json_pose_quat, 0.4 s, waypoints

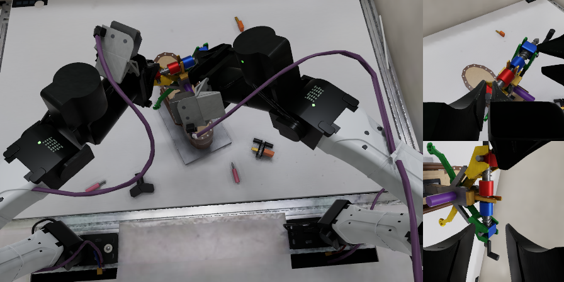R 304 -25 287, 50 74 -45, 49 19 85, 41. L 312 66 291, 85 -48 -20, -49 -87 1, 9. Camera -30 -28 804, 33 -1 -94, -7 -100 -1
{"right": {"position": [0.304, -0.025, 0.287], "rotation": [0.076, 0.371, 0.767, 0.519], "gripper": 0.041}, "left": {"position": [0.312, 0.066, 0.291], "rotation": [0.162, 0.751, -0.194, 0.610], "gripper": 0.009}}

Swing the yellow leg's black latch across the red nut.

{"right": {"position": [0.304, -0.025, 0.286], "rotation": [0.077, 0.372, 0.767, 0.518]}, "left": {"position": [0.319, 0.055, 0.294], "rotation": [0.166, 0.750, -0.195, 0.610], "gripper": 0.007}}
